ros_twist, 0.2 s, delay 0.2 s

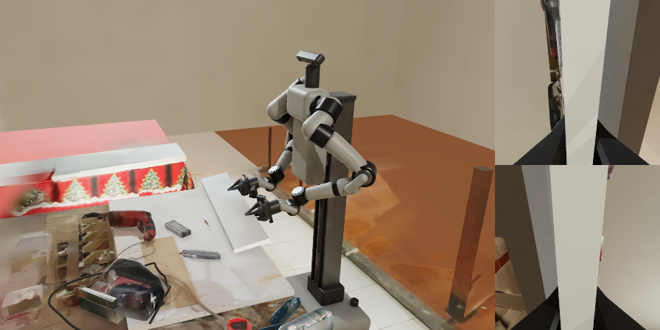R 347 -146 29, 98 -5 -21, 21 -1 98, 17. L 359 122 30, 98 -6 -21, -21 1 -98, 17. Base. Camera 918 1628 836, -33 -88 -34, -94 35 0

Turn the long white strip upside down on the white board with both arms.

right_twist: {linear: {x: 0.008, y: -0.001, z: 0.039}, angular: {x: 0.03, y: 0.29, z: -0.02}}
right_gripper: {position: 0.000}
left_twist: {linear: {x: 0.002, y: -0.005, z: 0.031}, angular: {x: 0.02, y: 0.32, z: -0.01}}
left_gripper: {position: 0.000}
cmd_vel: {linear: {x: 0.000, y: 0.000}, angular: {z: 0.00}}
